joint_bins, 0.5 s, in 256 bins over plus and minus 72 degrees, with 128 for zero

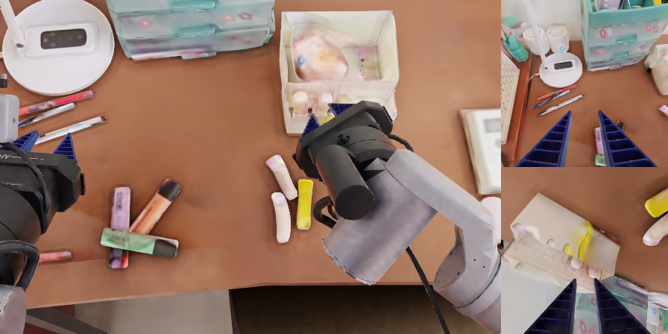R joints -28 -26 36 -106 2 71 113, 487 -123 99, 66 -1 -75, -34 88 -32, 24. L joints -8 16 2 -138 17 82 85, 438 207 224, 80 -15 -58, -19 -98 0, 37. Camera 141 16 873, 34 -4 -94, -11 -99 0

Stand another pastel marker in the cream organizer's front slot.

119 112 159 114 127 137 70 58 128 128 128 128 128 128 128 88
